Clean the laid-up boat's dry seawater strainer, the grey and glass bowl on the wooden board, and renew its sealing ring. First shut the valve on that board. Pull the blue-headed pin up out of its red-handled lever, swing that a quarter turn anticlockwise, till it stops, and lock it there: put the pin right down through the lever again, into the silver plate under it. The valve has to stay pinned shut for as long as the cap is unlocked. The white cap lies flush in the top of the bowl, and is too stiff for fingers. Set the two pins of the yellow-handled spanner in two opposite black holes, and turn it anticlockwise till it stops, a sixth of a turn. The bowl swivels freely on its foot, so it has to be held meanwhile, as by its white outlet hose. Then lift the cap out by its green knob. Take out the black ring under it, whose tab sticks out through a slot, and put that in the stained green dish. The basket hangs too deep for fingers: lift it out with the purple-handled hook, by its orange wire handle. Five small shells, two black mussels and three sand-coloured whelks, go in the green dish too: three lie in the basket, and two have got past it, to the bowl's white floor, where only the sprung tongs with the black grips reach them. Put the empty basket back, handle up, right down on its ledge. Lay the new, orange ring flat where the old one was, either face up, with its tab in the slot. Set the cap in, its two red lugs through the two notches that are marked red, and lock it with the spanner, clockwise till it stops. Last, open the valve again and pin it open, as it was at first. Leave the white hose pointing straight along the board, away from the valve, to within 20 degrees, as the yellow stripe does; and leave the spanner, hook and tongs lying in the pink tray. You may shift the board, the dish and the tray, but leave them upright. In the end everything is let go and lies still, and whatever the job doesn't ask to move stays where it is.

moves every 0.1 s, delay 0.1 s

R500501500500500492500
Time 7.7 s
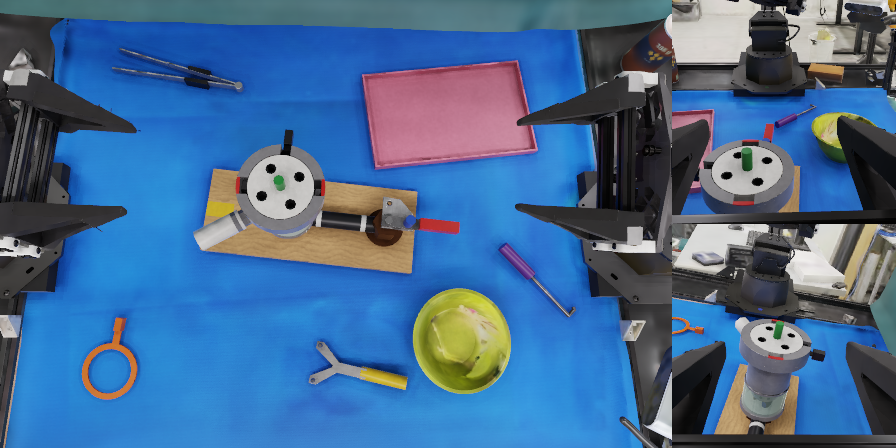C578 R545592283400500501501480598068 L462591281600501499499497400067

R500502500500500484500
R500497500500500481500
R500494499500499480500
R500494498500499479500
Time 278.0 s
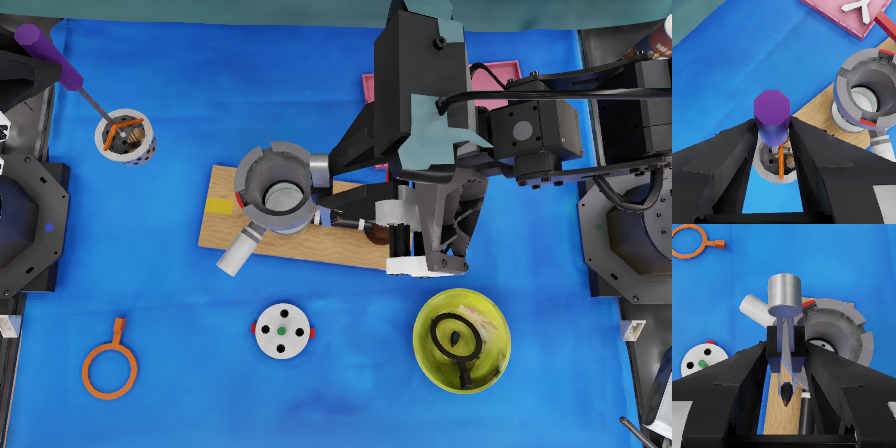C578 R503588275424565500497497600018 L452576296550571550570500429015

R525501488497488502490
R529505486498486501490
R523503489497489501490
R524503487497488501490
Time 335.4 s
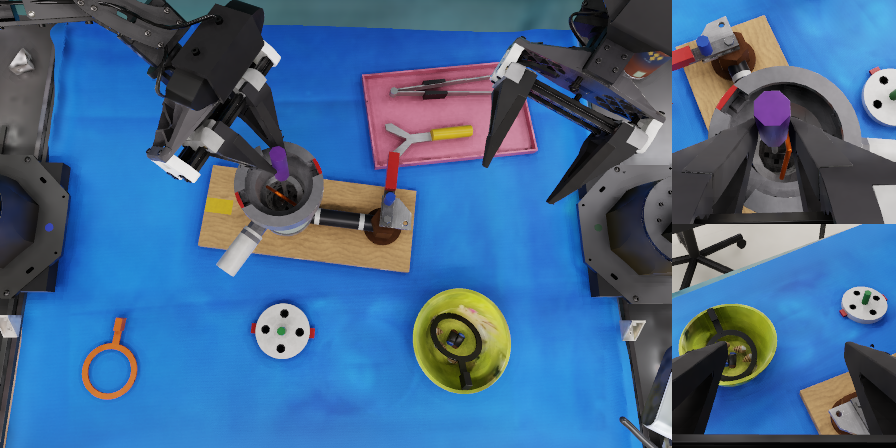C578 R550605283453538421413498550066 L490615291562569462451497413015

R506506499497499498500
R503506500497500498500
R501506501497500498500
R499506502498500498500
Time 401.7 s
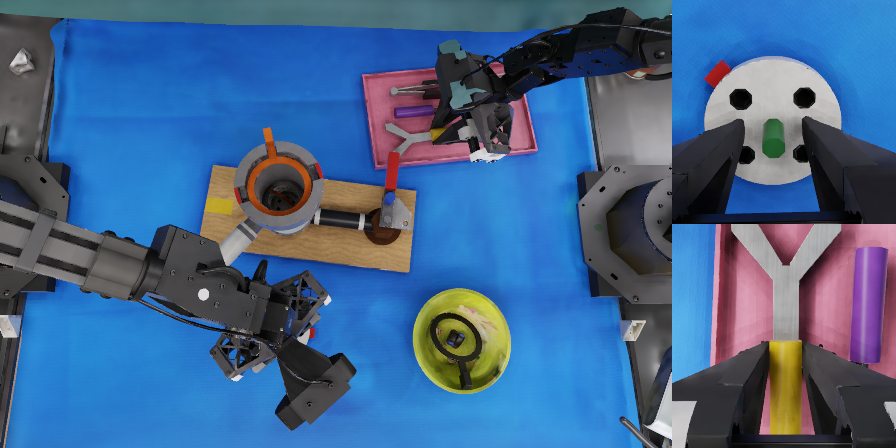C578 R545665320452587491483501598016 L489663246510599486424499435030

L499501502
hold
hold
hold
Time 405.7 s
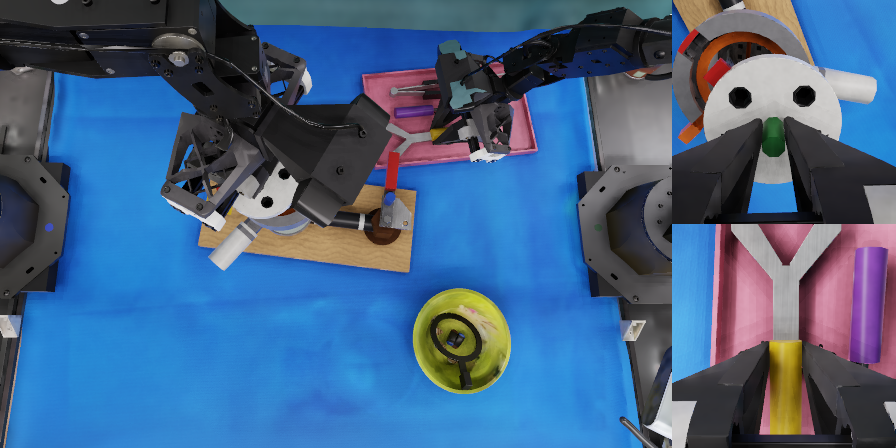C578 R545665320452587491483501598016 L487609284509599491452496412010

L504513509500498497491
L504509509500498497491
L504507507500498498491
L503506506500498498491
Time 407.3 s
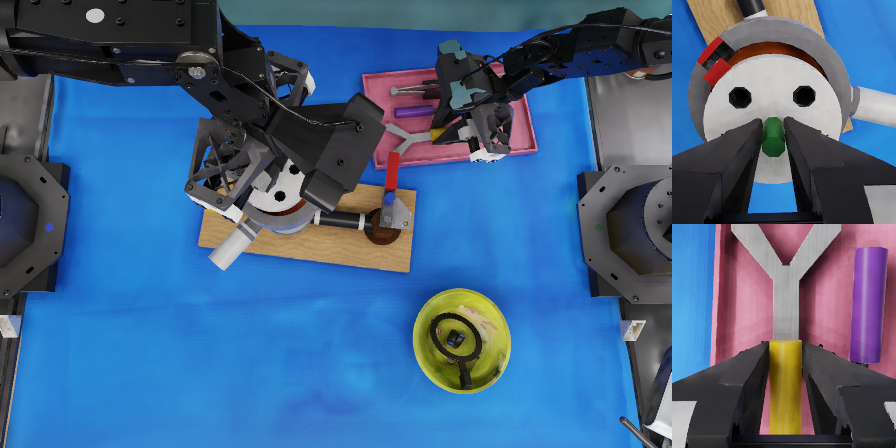C578 R545665320452587491483501598016 L489617288514599492455499411010

hold
L501503500499499501491
L503505501499499502491
L503505502
L502503501
L502503500
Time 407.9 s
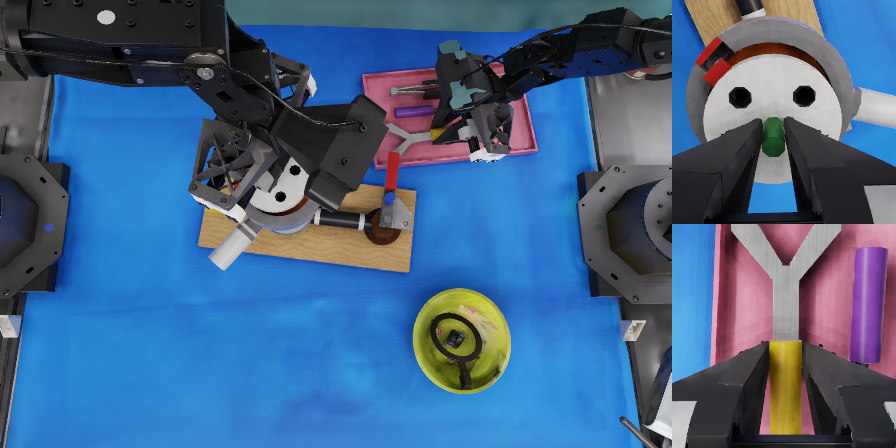C578 R545665320452587491483501598016 L489618289512599491456497410010

L503505500
L502506500
L501508500
L500510499
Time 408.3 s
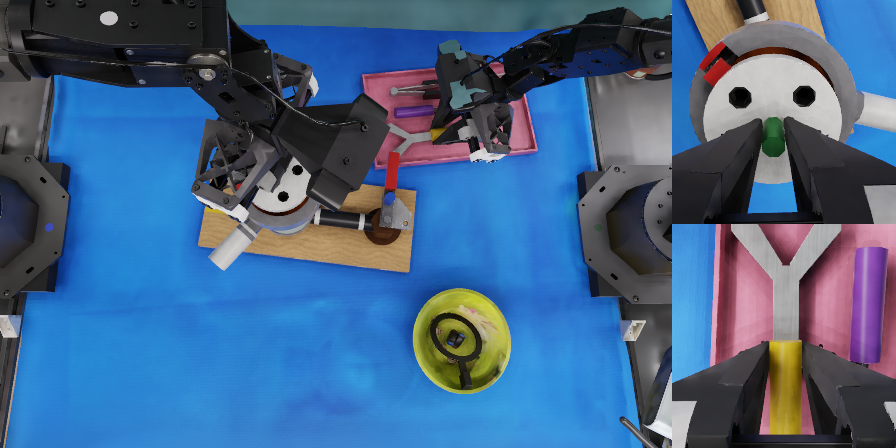C578 R545665320452587491483501598016 L490619289513599491456498410010

L500511500
L500508500
L500506499
L499505500
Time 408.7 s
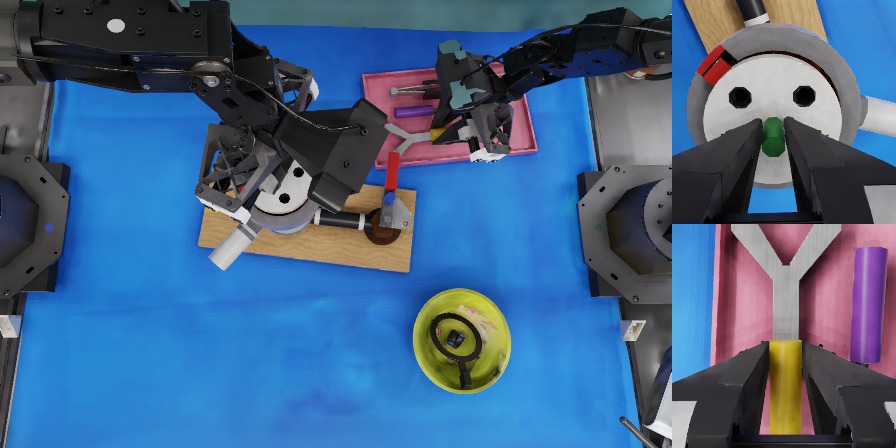C578 R545665320452587491483501598016 L490621289513599491456498410010

L499505500
L499504500
L499504500
L499503500
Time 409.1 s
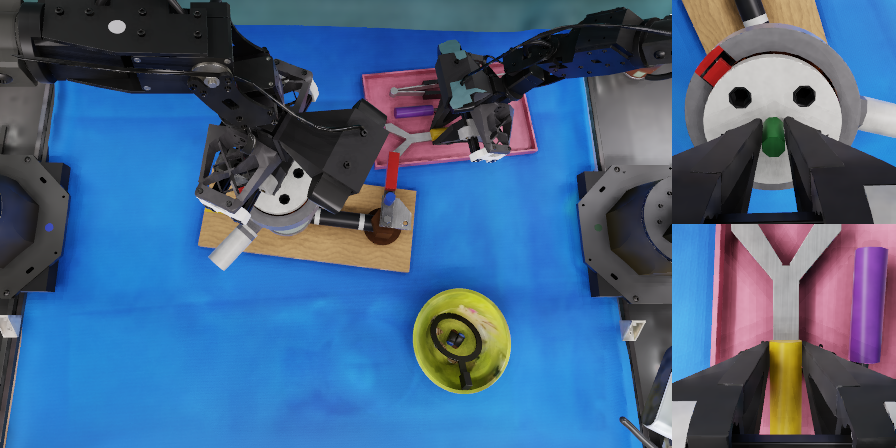C578 R545665320452587491483501598016 L490621288513599491456497410010

hold
hold
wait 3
L500504500
L501506500
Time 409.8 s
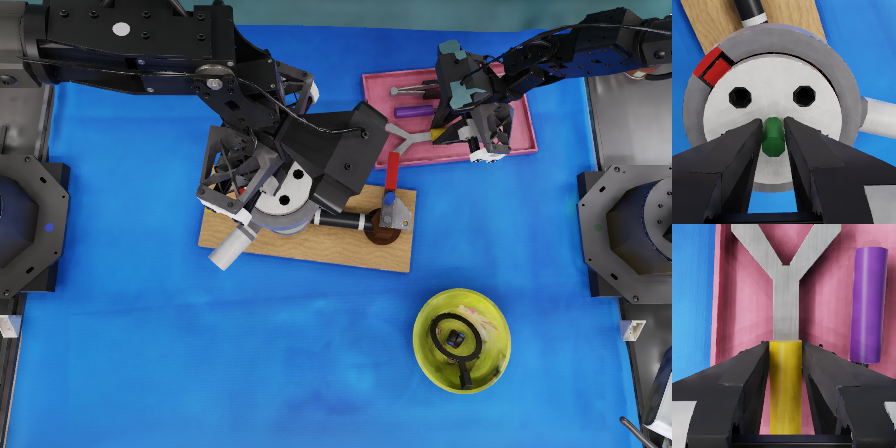C578 R545665320452587491483501598016 L490622288513599491456497410010

L500506500
L501503501
hold
hold
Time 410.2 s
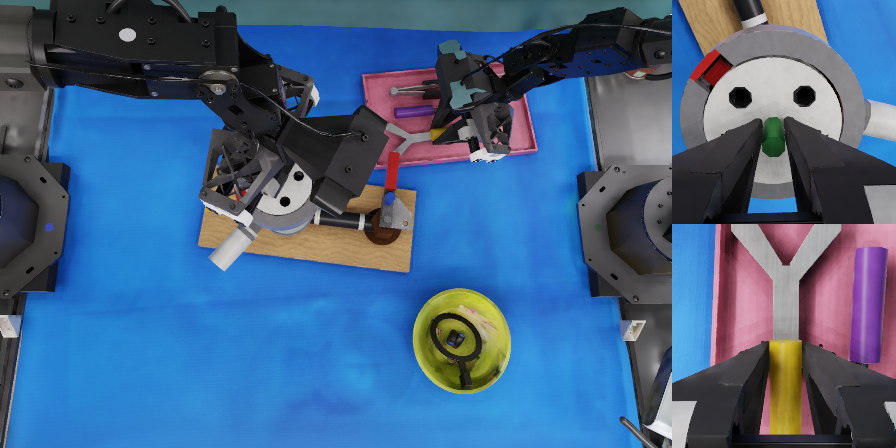C578 R545665320452587491483501598016 L490623288512599491456497410010

hold
R494488507501500501490 L501501501500500500519
R487476513502500502490 L500501500500500500519
R482465519504499504490 L500500500500500500515
R484470517504499504490
R481477522503499502490
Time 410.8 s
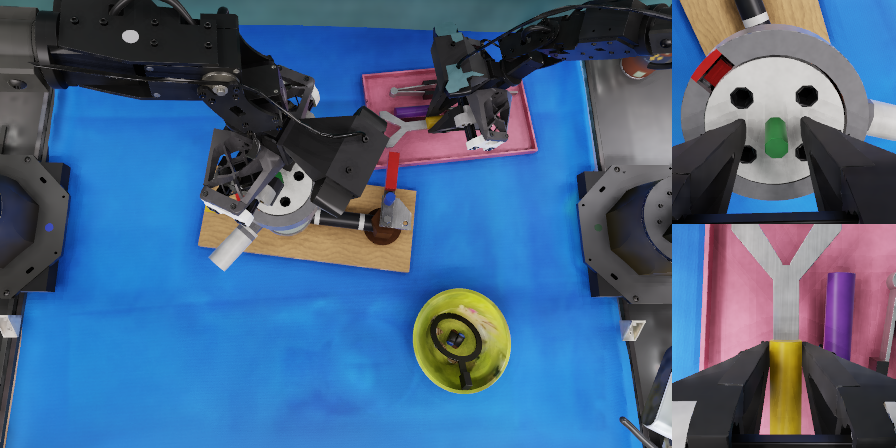C578 R542659324451587492482499598016 L490624289512599491456497410028

R476481527
R472483531501499500490
R470486529501498499490 L503493500500500498500
R466485526 L506486500500500496500
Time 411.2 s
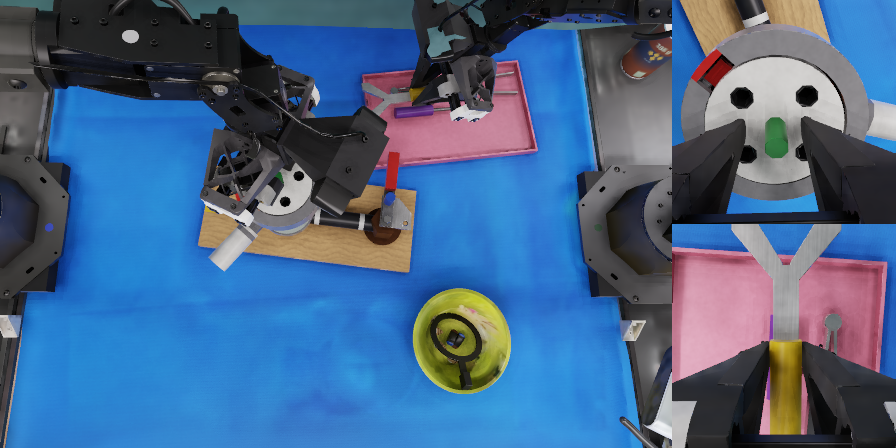C578 R534652332450587493481497598016 L490624289512599491456497410028

R465485523501498499490 L509480500500500495500
R464480513 L506476500500500496500
R463475502501497500490 L502476500
R463472496501497500490 L500475500500500499500
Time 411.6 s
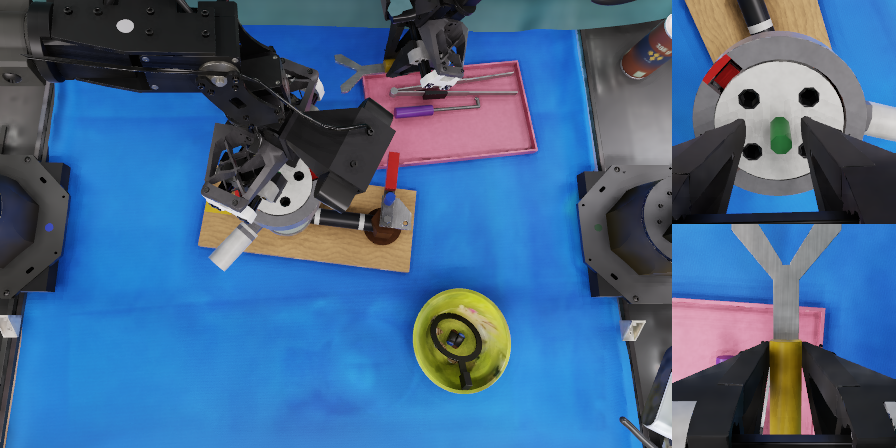C578 R523647339452587492481498598016 L491620289513599491456498410028

R465470490501497500490 L495478495501496499500
R468469485501497500490 L490481489502491498500
R469468481501497500490 L487483485503489498500
R478478487 L490489485502494499500
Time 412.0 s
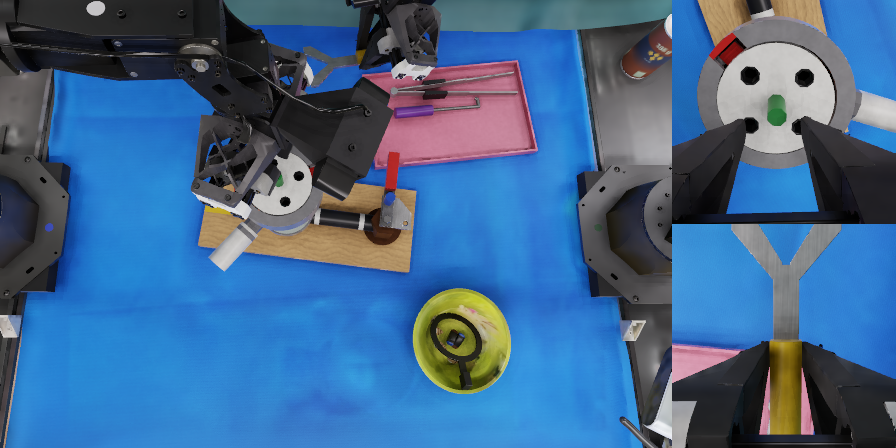C578 R513638336454588491479498598016 L489615289514599494464499407028

R478477486 L491494486502494498500
R476473486501498500490 L490498488503490497500
R472467483 L490497487504487496500
R478476485501497501490 L493497487503493497500
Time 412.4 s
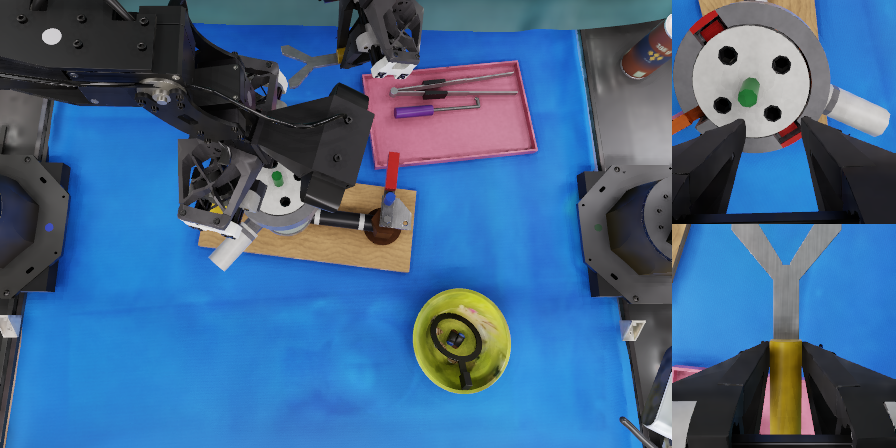C578 R506631332455589491477499597016 L486614285515599498476502403028

R478476485501498501490 L493498488503493497500
R476473485 L492499489503490496500
R472467482501498501490 L491499488503488495500
R479475484501497502490 L494499489503493497500
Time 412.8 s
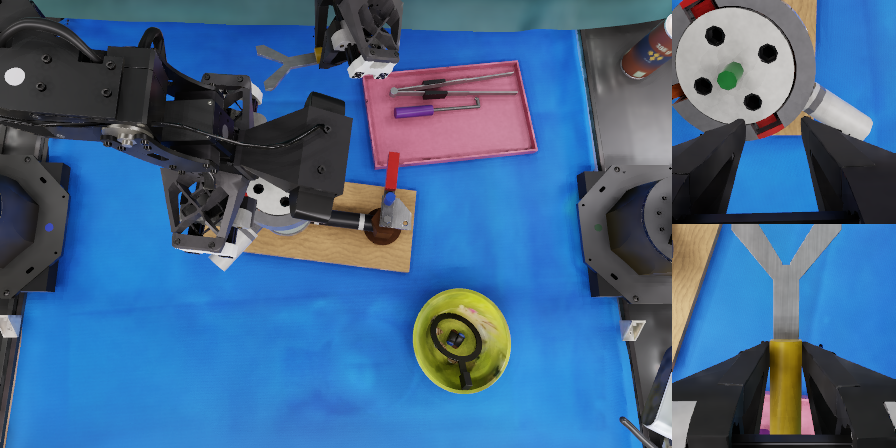C578 R500624327456590491476499597016 L483614282518598504490506401028

R481476481501497502490 L494499489503493497506
R481472479 L493500489503490496506
R478467475501499501490 L491500487503488494500
R488471465500497500490 L491500487503488494505
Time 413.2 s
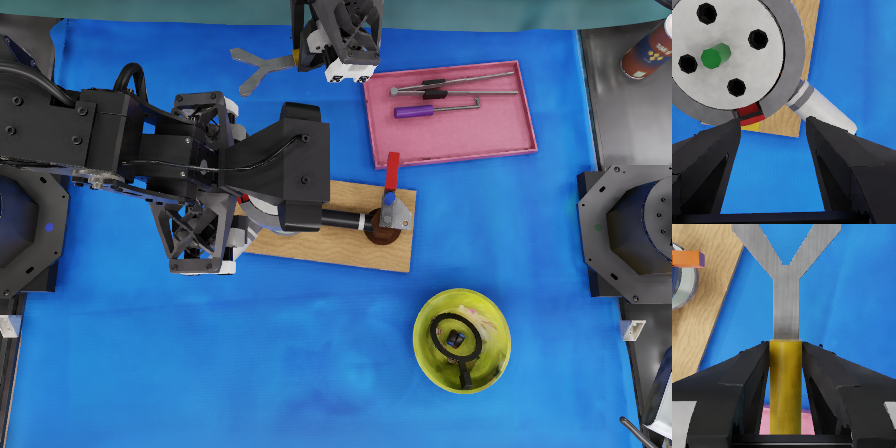C578 R494616322457590490475499597016 L481615280520597510504509400034

R501478460500497498490 L491500487504489494500
R509481459500497498490 L491501488503489494500
R509480471 L494500491503493496500
R514483472 L494500491503492495500
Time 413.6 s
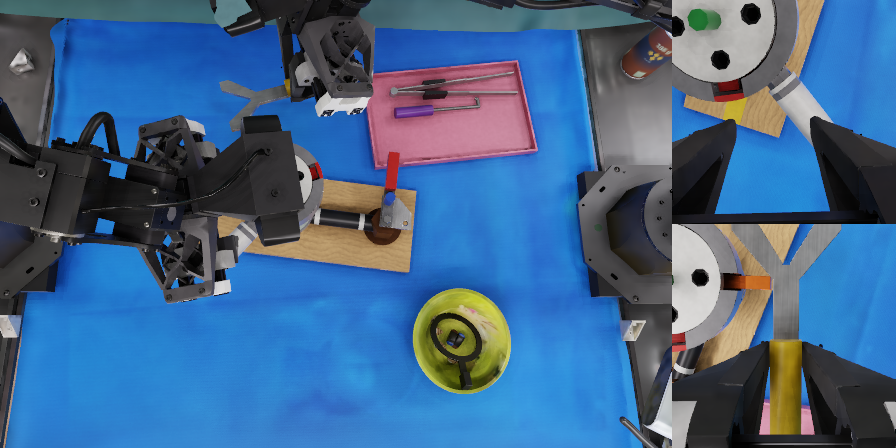C578 R494613310462592488472501596016 L478616276524596516520512403038

R520489470501499501490 L493501490503490494500
R523491466 L491502488503489494500
R515490472501498502490 L494500491502494495500
R513500478500498502490 L494501491502494495507
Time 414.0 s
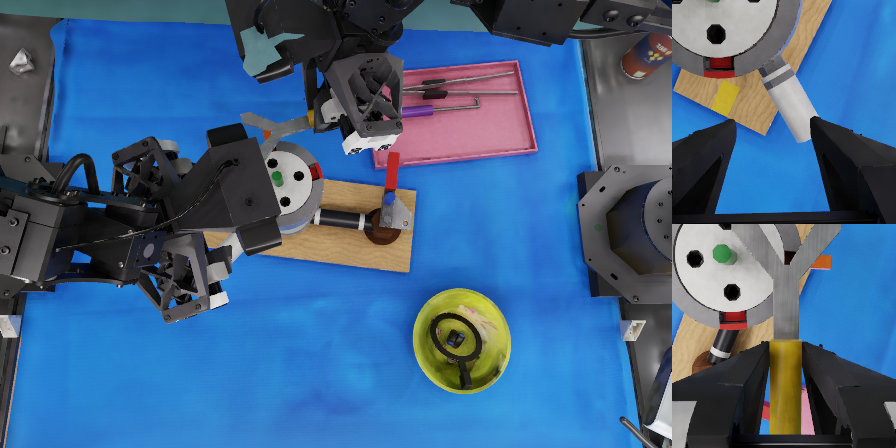C578 R500612300464593488471501596016 L475617273526594522534512407038

R516512481500499500490 L493502491503491494507
R518519479500499500490 L492502489503489493500
R512510482 L494502491503494495500
R503500488501499503490 L492503490503491494500
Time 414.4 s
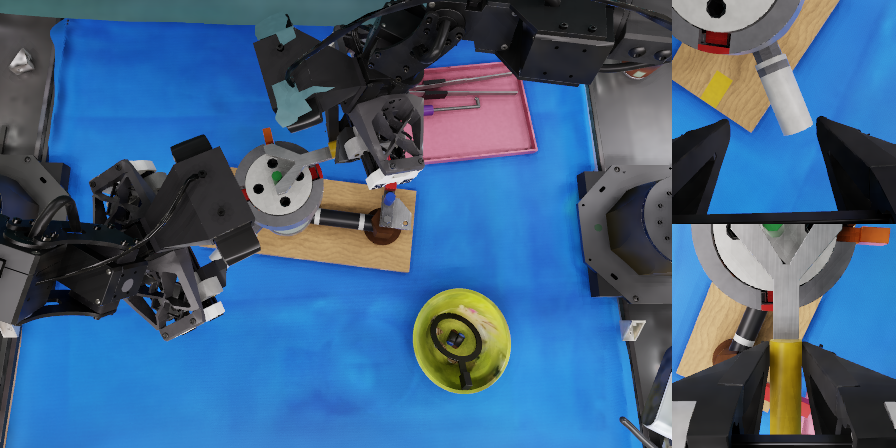C578 R506618294466593487470502595016 L473618271529592527547512412045

R495493496501500505490 L490505488503486491500
R495490498501500505490 L487510490504484490500
R497490498500500504490 L486512492505486492500
R498490498500500504490 L490510498505490495500
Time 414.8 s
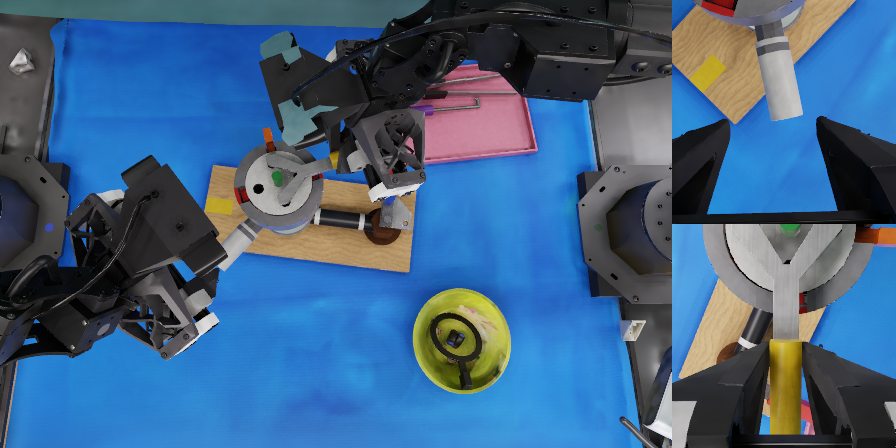C578 R506620293465593488469501595016 L469620268532588535564508423045

R499492498500500503490 L497509499504494496500
R498491498500500503490 L502511500503496496500
R499491497500500503490 L504512500502497496500
R499493498 L504511499502498496500
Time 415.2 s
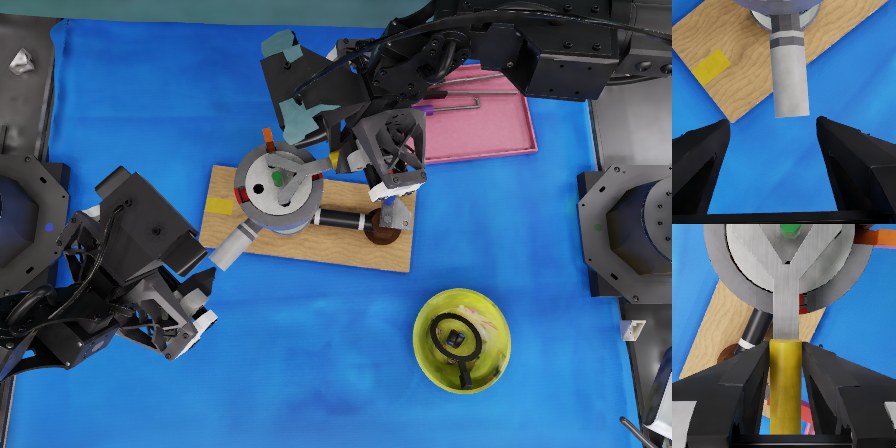C578 R506619293464592488470501595016 L468623268533585541572505431045

R499496498 L504510499502499496500
R499498498 L504510499502498496500
L504510499502498497500
L503508498
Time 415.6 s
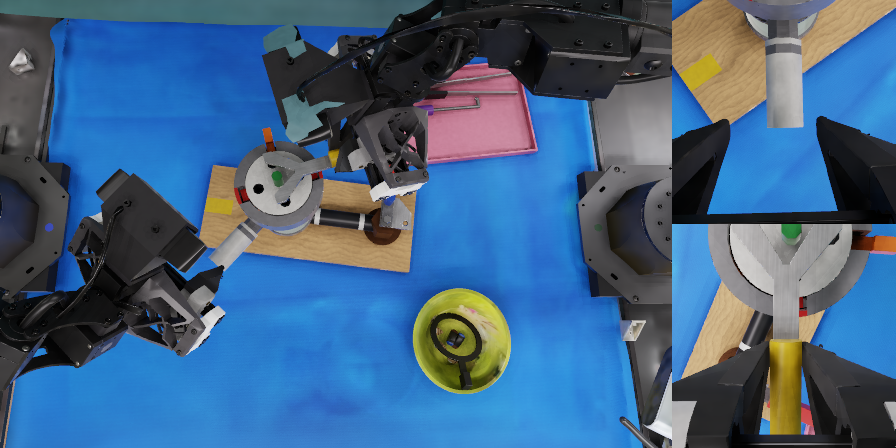C578 R505617292462592488469500595016 L470626268535584542576501435045

L501505498
L500503497
L500503498
L500503498
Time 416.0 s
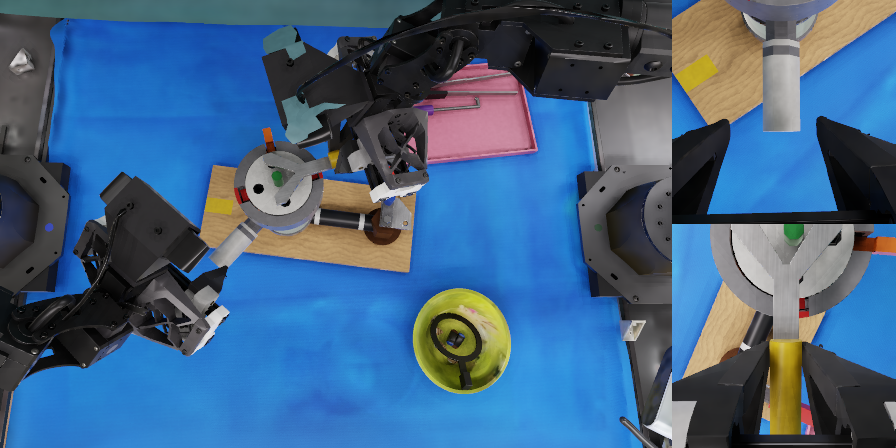C578 R505617292462592488469500595016 L470627268536583542576500435045

L500503498
L499502498
hold
hold
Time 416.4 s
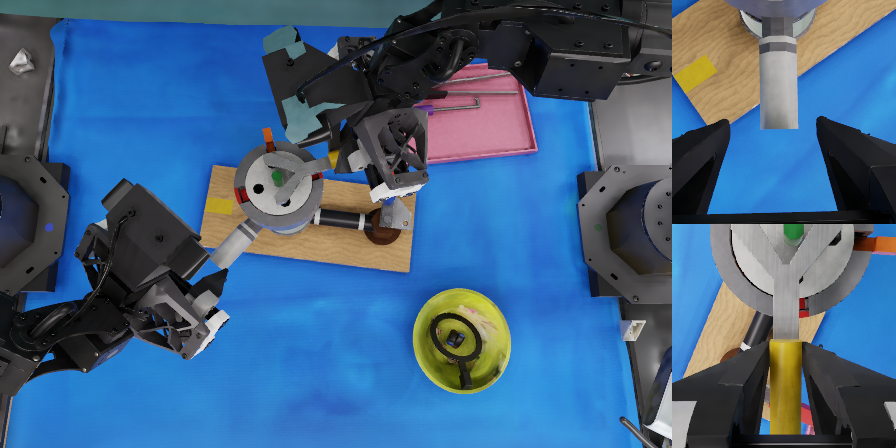C578 R505617292462592488470500595016 L470627268536583543575501434045

hold
hold
L502508504
L503515507501500502500
L504517508
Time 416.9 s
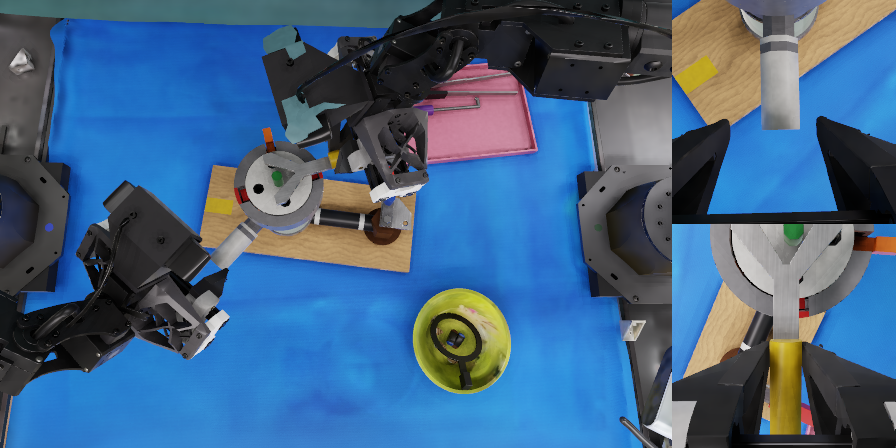C578 R505617292462592488470500595016 L470629268536582544575502434045

L503511508
L504509509
L506508507
L506508507
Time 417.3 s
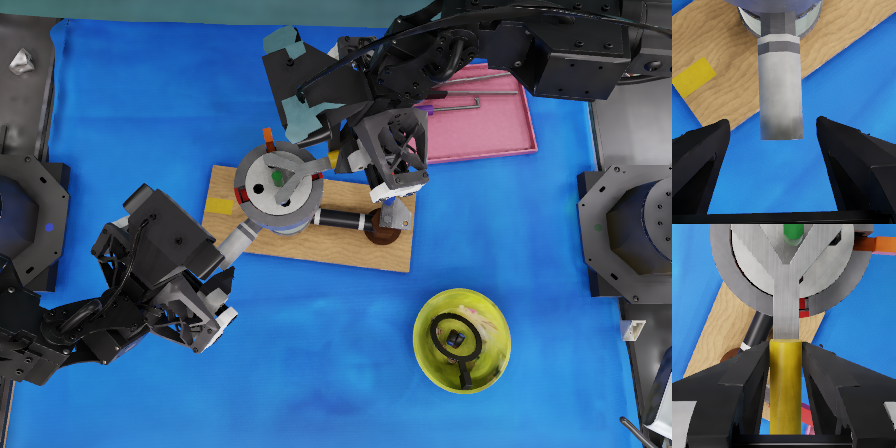C578 R505617292462592488470500595016 L471633269535583544574504433045

L506507507
L505507507
L505506507499499499500
L504504506
